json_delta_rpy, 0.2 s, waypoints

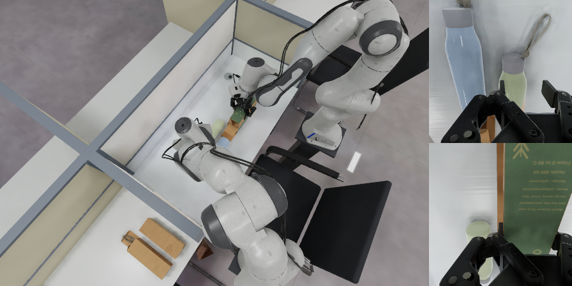R 399 -201 107, -2 22 -98, -100 6 3, 61. L 507 39 87, -1 -22 -97, 100 -10 1, 57. Camera 223 363 1166, 19 -31 -93, -86 -52 0

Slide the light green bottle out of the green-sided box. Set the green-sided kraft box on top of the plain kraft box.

{"right": {"position": {"x": 6.0, "y": 0.5, "z": -3.2}, "rotation": {"roll": -0.5, "pitch": -1.8, "yaw": -0.1}}, "left": {"position": {"x": -7.3, "y": 10.1, "z": 28.2}, "rotation": {"roll": 1.2, "pitch": 1.1, "yaw": 0.9}, "grip": 0.65}}
